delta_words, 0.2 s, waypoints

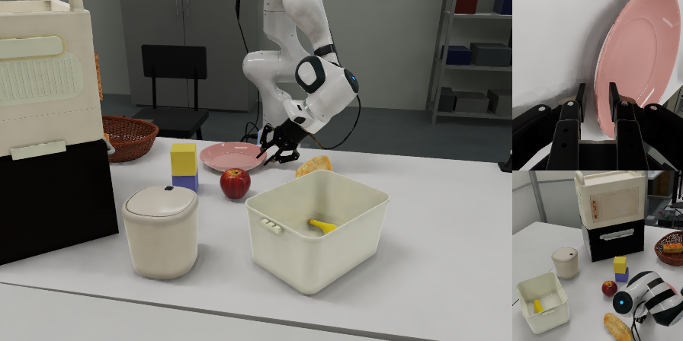R 24 515 1238, -66 73 18, -70 -68 20, 27. Camera 542, 0 41 91, 100 0 0

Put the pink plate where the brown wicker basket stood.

R right 1 near 2 close 26
